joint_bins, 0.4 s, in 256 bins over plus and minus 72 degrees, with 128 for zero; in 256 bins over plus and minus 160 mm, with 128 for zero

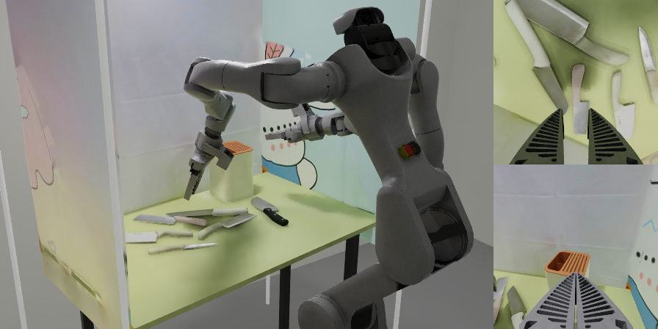R joints -68 -9 7 -138 7 -51 12, 594 -216 267, 92 18 -34, 20 -98 0, 0. L joints -40 16 122 -74 8 12 -61, 637 110 114, 30 20 -93, -59 81 -1, 45. Base. Camera -961 1169 917, 73 -60 -34, -64 -77 0

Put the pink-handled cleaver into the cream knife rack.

128 128 128 128 128 128 128 0 142 119 130 149 131 123 136 97 128 128 128
